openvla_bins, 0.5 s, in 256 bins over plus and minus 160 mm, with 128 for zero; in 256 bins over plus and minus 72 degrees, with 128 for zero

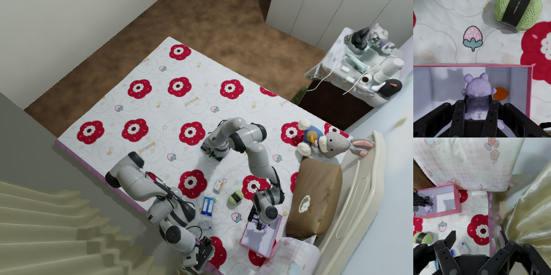R -3 615 1146, 39 62 68, -61 73 -31, 90. L 361 573 1492, 2 47 88, 45 -79 41, 40. Camera 1729, 0 -41 -91

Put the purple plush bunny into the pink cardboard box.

128 128 128 128 128 128 255 130 146 163 129 128 128 1
